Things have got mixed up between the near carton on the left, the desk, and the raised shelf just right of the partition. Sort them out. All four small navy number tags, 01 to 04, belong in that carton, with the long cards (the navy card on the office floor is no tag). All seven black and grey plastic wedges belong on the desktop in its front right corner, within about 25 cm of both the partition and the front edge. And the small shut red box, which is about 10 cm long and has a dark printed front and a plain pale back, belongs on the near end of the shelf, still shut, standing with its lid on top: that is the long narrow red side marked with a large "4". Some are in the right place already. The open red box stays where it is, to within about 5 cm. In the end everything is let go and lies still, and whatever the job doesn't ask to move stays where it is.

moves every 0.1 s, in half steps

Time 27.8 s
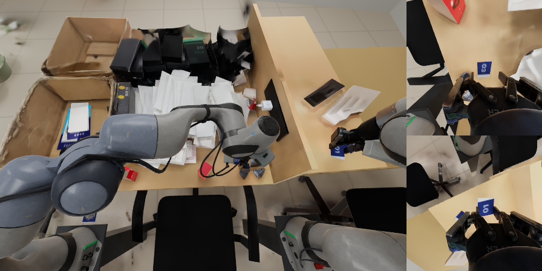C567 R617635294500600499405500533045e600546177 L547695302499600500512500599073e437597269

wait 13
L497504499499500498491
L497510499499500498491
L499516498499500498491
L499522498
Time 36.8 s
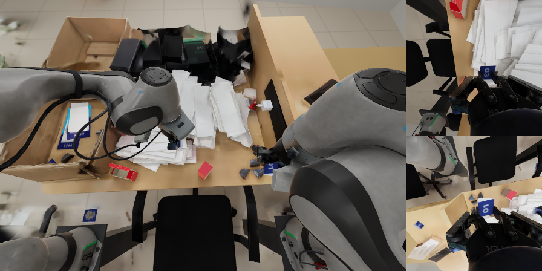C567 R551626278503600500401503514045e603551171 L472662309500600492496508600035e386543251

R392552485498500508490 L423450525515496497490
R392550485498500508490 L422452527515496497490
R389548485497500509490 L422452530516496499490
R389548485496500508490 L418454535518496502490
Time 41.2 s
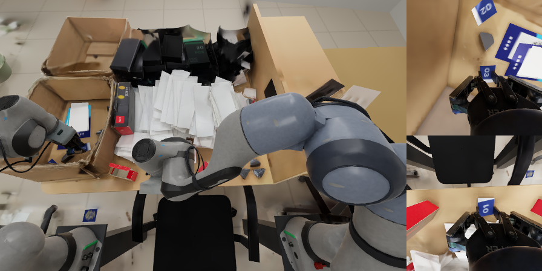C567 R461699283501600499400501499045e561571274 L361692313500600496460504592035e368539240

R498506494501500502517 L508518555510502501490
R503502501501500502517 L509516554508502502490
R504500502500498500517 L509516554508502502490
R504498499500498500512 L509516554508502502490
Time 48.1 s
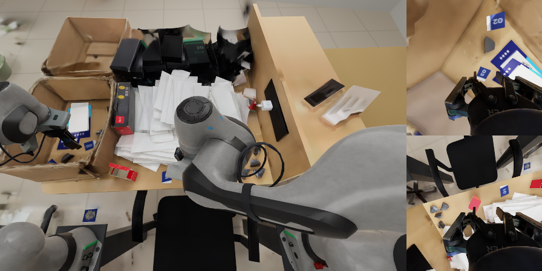C567 R496657284500600493402502521062e587537235 L357685316501600490429507570060e369538239

R593432520512510497500 L497494502493472493500
R592430523513508498500 L497496502493472493500
R589428523512508499500 L498496504491470494500
R583428517510508501500 L498496504491470494500
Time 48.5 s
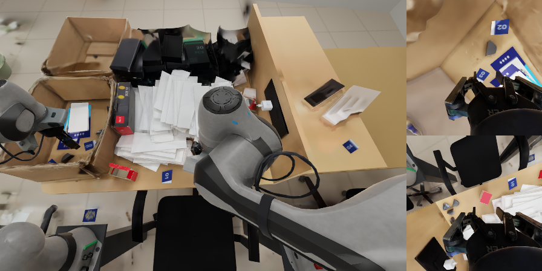C567 R511649287502600495405504530062e588536214 L355684315501599487420509559060e369538239

R581428511508508502500 L499498506491470494500
R580428509508508502500 L499500506491472494500
R579432508507508503500 L501502504492472491500
R580432505507508503500 L501502504490472492500
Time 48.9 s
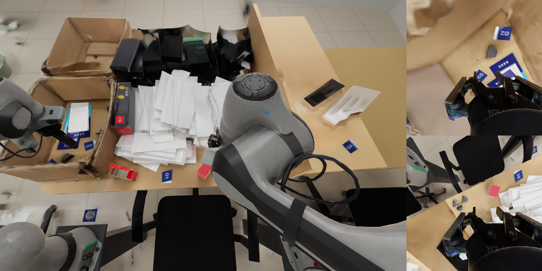C567 R524642289503600495407505537062e591537202 L353683314502599484413509548060e369538239

R580434505507508503500 L502504506490472492500
R579436503505508504500 L503504508490472492500
R579436503505508504500 L504506509492472491500
R580436502505508504500 L504508509492470491500
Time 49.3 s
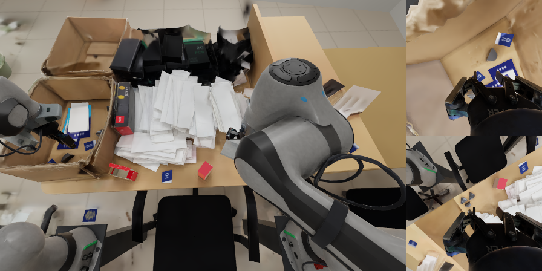C567 R537635290504600495411505545062e593539193 L351682313502598482407509537060e368538239

R579438503505506504500 L505510511492472491500
R582440504505506504500 L507510510490472492500
R587442505507508503500 L507510510489470491500
R589446508506508501500 L508512512490472492500
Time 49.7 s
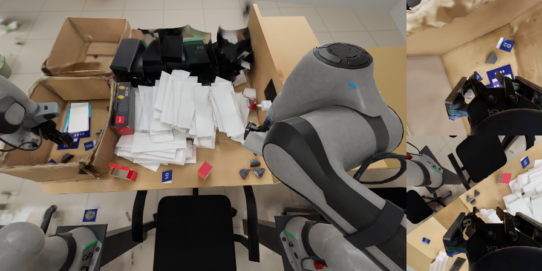C567 R548629290501600494414504551062e595542186 L350682313504598479403509524060e368539239

R596448511506508498500 L506512513490472492500
R601448512508508497500 L507512510490472492500
R603450514507506496500 L507512510490472492500
R604452513507508496500 L505512511490472492505
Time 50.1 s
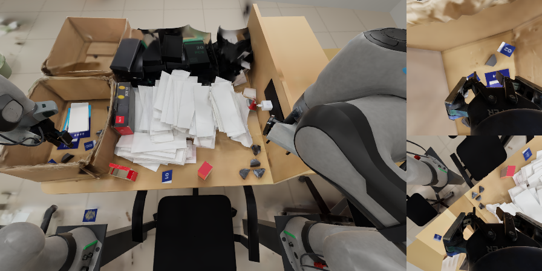C567 R561624292500600494418503558062e596544181 L348681312505597476401508512060e366539240

R607456513507508496500 L505512511488472493505
R606460512507508496500 L505512511488472493505
R610464511505508497500 L505512511488472493500
R612468510505508497500 L505512511488472493500
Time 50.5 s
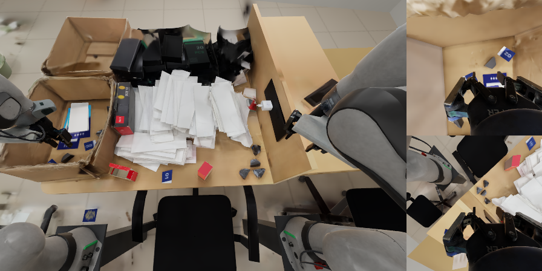C567 R575621293500600495423503564062e595546179 L347681311507596473400507499065e365540241

R609470509505508497500 L504512509488474493500
R609476509505508497500 L502514511489474495500
R611482508506508494500 L502514511489474495500
R608484508506508494500 L504514509489474495500
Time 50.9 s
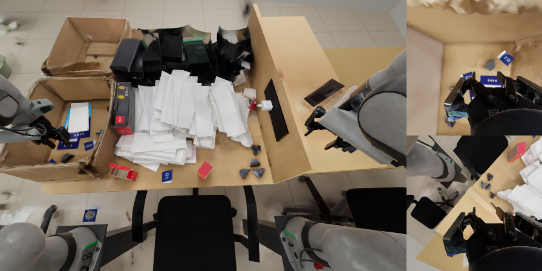C567 R589619295499600495428503569062e594546178 L346681311508595471401504487065e364540242

R610490507504508495500 L504514509488474496500
R609496509505508497500 L501514509488472496500
R609500509507508496500 L501514509488474496500
R610506514507508496500 L499514510488474496500
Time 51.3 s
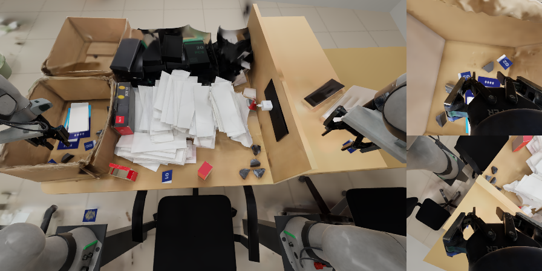C567 R603621295498600495434503575062e592546179 L345681310510594468403501475065e363541243

R609512517506508494500 L499514510488474496500
R606514519506508494500 L501514509488474496500
R607520520504508495500 L498516508486474497509
R606526523502506496500 L497516507487474499509
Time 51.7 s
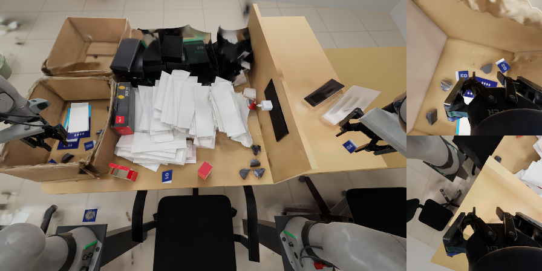C567 R617624295498600497440501580062e590546181 L343680309511593466407498463070e362542244

R606530526501506497500 L496516508487476499508
R604538527499506496500 L493520507487476499500
R601544526499506496500 L492520506487476499500
R596546525499504496500 L491522504487478499500
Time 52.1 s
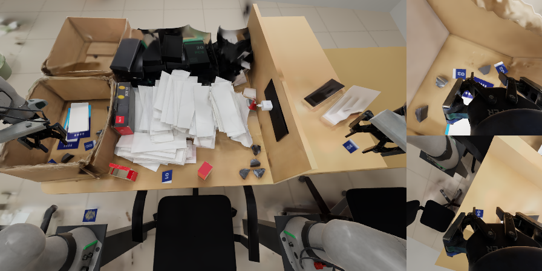C567 R629630296498600498445501584062e591543186 L342680309513592463412494453074e361542245

R576534521 L493522504489482498500
R561534520498498494500 L494522506489486498500
R550532517498498494500 L496522505491488497500
R543532517500496493500 L496522505491488497500
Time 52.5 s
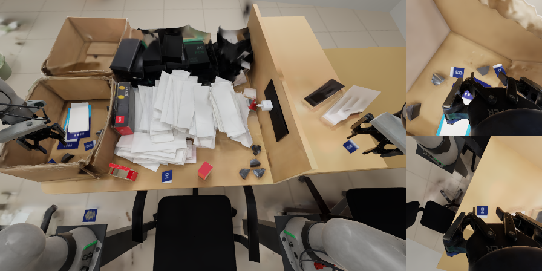C567 R635636297497600497448501585062e592540191 L340681308515591462416491447074e359543246

R540530514500496493500 L496522505491490497500
R538526513501496494500 L496522505491490497500
R538522513501496494500 L497520507491492497500
R536518515501494494500 L497520507492494496500
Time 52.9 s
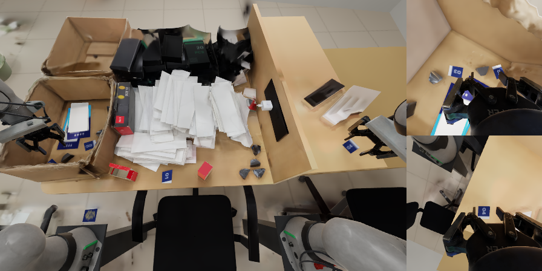C567 R636640297497600497449501586062e593539193 L340682307516591461418490443074e358544247

R535516513500494493500 L497520507492494496500
R535516513498494494500 L497520507493494497500
R535514513498494494500 L497520507493494497500
R533510514498494494500 L498518508493496497500
